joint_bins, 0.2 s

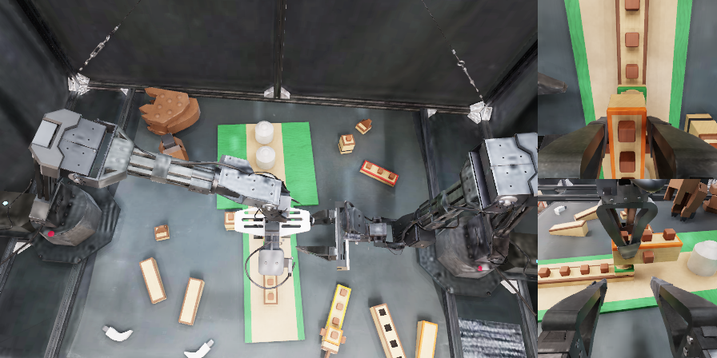R joints 2 15 67 0 -71 0, -7 -81 64, -1 97 -22, 100 1 0, 47. L joints -1 28 -10 2 71 82, -10 -15 75, 1 -2 -100, -9 100 -2, 31. Camera -260 -17 867, 44 2 -90, 8 -100 1

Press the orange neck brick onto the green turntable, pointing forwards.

129 128 128 129 128 128 195 128 128 128 127 130 128 0
